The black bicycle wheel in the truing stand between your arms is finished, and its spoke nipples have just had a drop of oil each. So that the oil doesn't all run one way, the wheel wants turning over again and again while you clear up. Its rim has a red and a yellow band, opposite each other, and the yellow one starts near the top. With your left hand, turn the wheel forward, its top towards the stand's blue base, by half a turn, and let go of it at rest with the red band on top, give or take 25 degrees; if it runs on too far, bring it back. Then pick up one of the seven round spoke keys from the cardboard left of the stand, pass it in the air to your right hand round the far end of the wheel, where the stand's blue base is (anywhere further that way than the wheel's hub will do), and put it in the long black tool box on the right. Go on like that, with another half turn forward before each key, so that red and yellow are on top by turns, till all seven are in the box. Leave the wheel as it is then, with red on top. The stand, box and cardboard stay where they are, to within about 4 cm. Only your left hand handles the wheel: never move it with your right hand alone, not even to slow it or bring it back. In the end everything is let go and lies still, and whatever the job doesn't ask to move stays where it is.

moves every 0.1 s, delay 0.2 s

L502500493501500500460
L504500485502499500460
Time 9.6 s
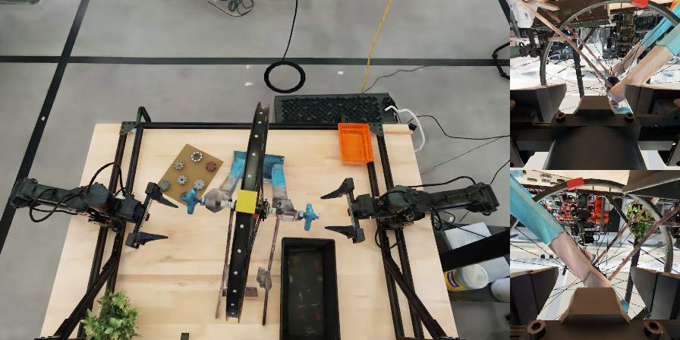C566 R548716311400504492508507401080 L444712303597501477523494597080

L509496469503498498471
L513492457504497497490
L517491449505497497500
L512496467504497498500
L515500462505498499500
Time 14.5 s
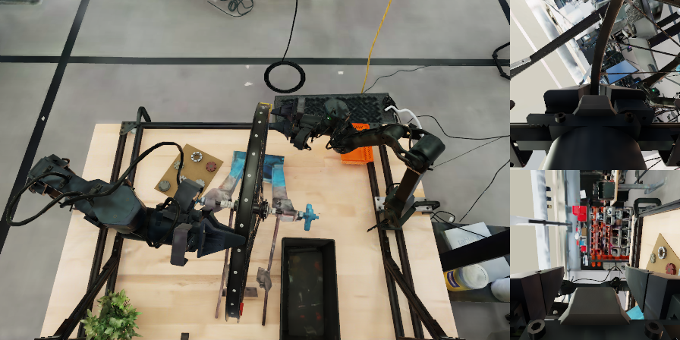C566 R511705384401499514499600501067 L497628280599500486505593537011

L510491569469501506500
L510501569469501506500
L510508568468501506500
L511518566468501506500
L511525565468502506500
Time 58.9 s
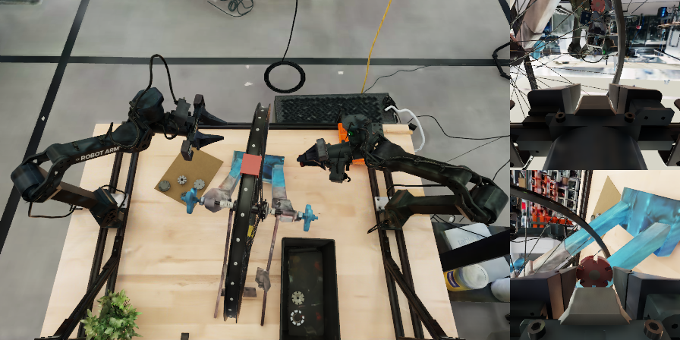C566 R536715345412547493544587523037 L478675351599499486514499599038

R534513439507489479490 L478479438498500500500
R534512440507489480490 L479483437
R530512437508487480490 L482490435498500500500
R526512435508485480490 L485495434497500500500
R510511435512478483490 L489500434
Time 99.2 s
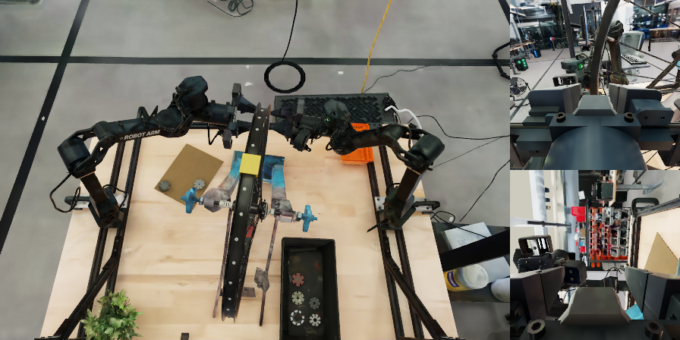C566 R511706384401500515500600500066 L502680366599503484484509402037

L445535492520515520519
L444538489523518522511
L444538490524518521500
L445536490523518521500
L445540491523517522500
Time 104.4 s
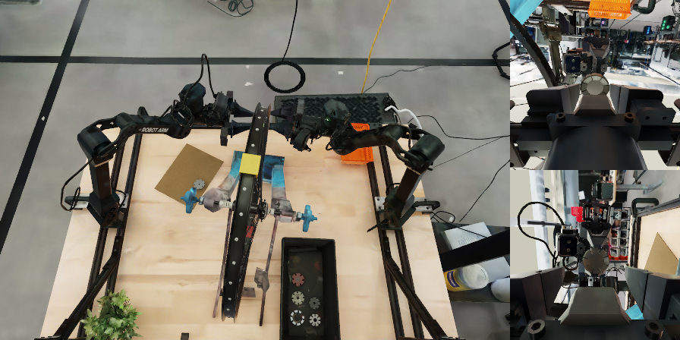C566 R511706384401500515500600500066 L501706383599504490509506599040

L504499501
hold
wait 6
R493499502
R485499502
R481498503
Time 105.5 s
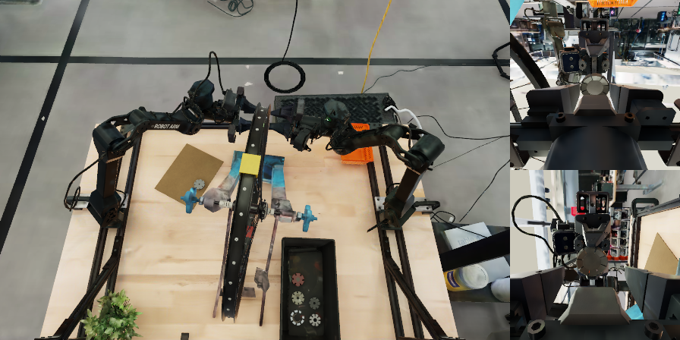C566 R510706384401500515500600500066 L507705384599500485515501599040

R481499503500500501500
R488500502500500501460
R495500501500500501460
R499499500500500500460
R500500500500500500462
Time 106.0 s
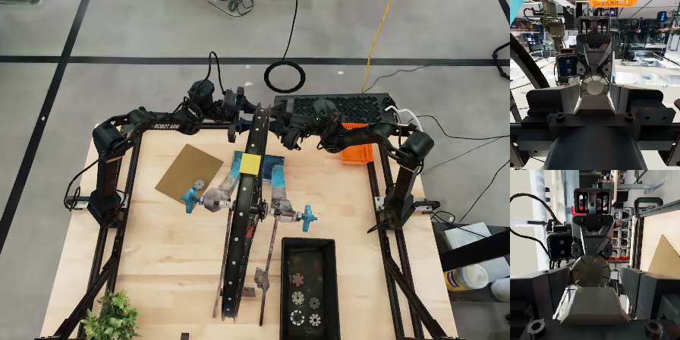C566 R503706385401499515499600501047 L506706384599500485515501599040

R500500500500500500462
R500500500500500500462
L499499500500500500519
L499499500500500500519
R508501500 L490499500500500500516
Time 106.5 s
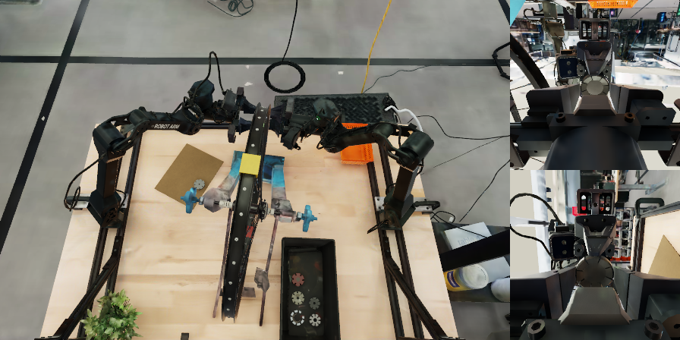C566 R503706385401499515499600501039 L506706384599501485515501599040

R517502499 L482500500
R533503487502498495490 L467491490
R544505474503495491490 L457482479
R542510456505492485490 L460470464500501500481
R535513443507490481490 L468463455500500500481
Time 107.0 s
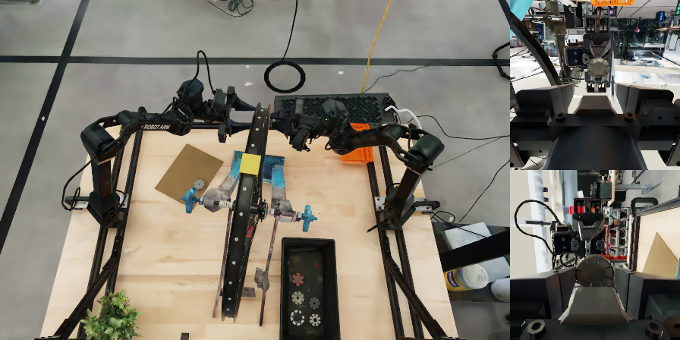C566 R512707382401503513503600501039 L497702382599500486514500599057

R532514438508489479490 L472459450500500500488
R533515438507488478490 L471460451
R533514439507489478490 L472461449
R533513438507489478490 L472462447499500501500
R533513438507489479490 L474468444498500501500
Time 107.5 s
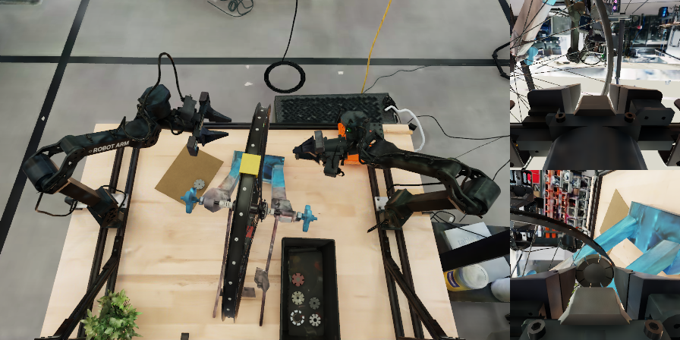C566 R531713354406535497534592517039 L481681359599499485515499599038

R533513439507489479490 L475473442
R533512439507489479490 L478479439498500500500
R534512439507489479490 L479483436
R531512438508487480490 L481489435498500500500
R528512436508485480490 L484494435497500500500
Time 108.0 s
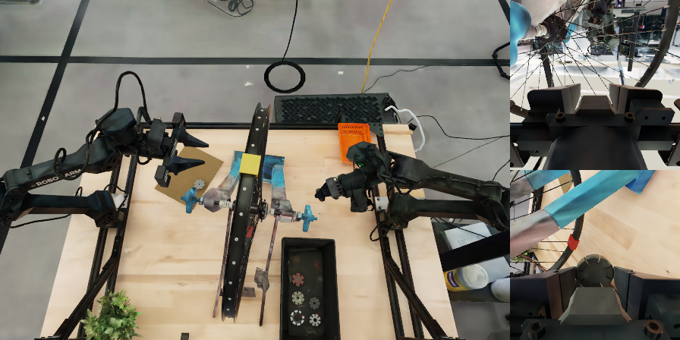C566 R548720323428569487560570538039 L470666329599499485515500599038

R516511434511478483490 L488500435
R506510433514471485490 L491505434498500501500
R492508438516464491490 L496512435
R483507443516461494490 L501516434
R475509448515460495490 L507523435502499501500
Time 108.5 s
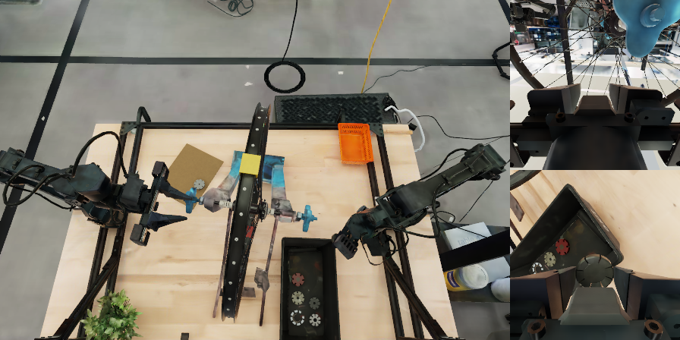C566 R557726287462591483552537577039 L464665291599499485515501599038

R474512450515460494490 L512528437503499501500
R478533465515472486490 L518535441504499501500
R482551477516484480490 L521537443504500501500
R488550490512495483490 L523538449504500500500
R493539495507498489490 L523538453504500500500
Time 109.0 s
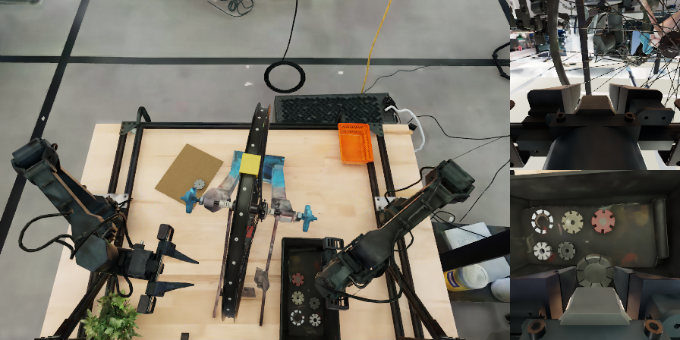C566 R547737268485598490506511599039 L470678262599501485515496599038

R497526498503500495490 L517528467
R498520498 L511518479
R499509499500500500515 L505508491
R500502500499499500515 L501504497
R499498500499500500513
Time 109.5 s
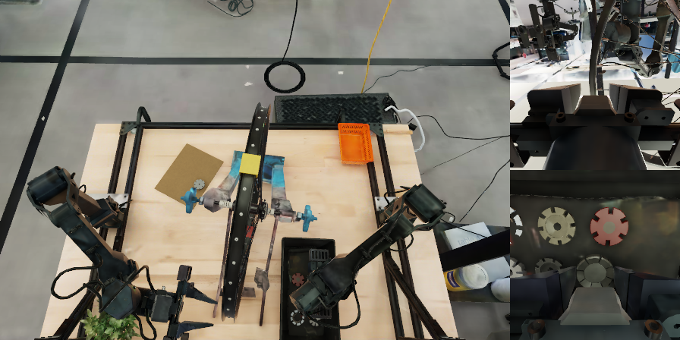C566 R544753266499600500504500600039 L479692245599501485515491598038

hold
hold
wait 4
R501491500 L510498497
R501483500 L520498495
R504465501495500508500 L525496495
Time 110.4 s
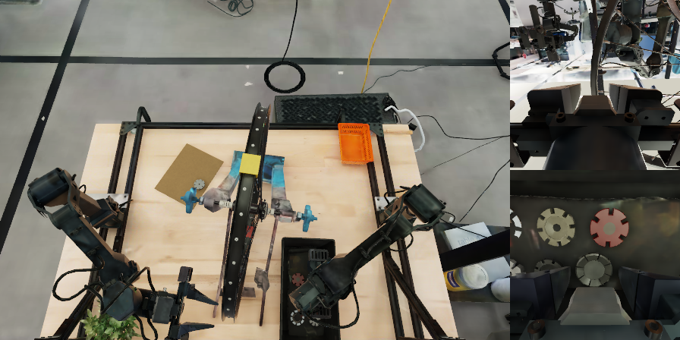C566 R544752266499600499504501600052 L480692245599501486514491599038

R507451503490500515500 L525498495
R513450512487508518500 L515498497499501500470
R517454522486516517500 L506499499499501500470
R522472536486528512514 L500500498500500500482
R525486545485536507514
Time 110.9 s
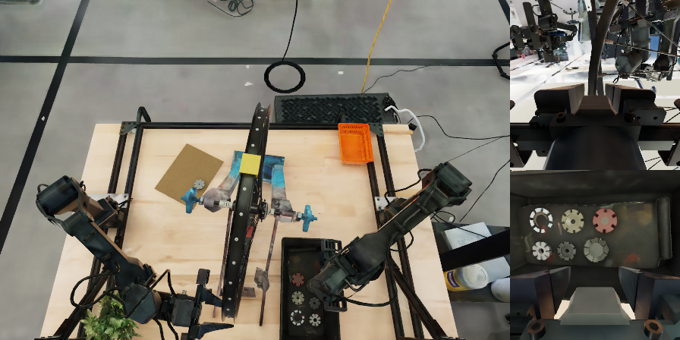C566 R548733269480597486509516598052 L489691244599502485515491598019

R523495552485540504508 L500491501496500500500
R519493554485539506500 L499483501492501501500
R510492556486533509500 L499462504483500503500
R503491557487528512500 L499444506475500505500
R493490557489521515500 L500433514469500506500
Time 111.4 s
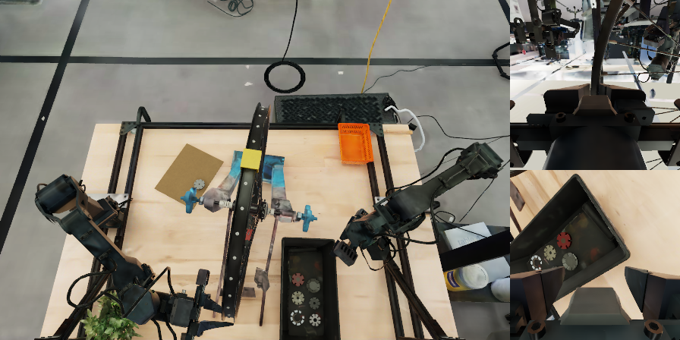C566 R558725296453587484563545563066 L489685243599502484516502599011

R486489555492516517500 L501430521467500505500
R480488554494512518500 L503434530467500505500
R478488553495510519500 L505436536468500506500
R477489552494509519500 L506443543468500506500
R477489552494509519500 L507447550468500506500
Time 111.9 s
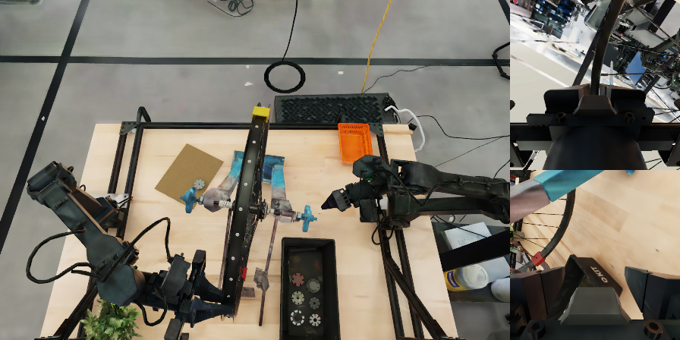C566 R551719321428569488561570538066 L490654251599501483514552584011

R477489552494510519500 L508456555468500506500
R477488552494510519500 L508459559468500506500
R477487552494510519500 L510469562469500506500
R478488552494509519500 L510475565469501506500
R478488552494509519500 L510485566468501506500
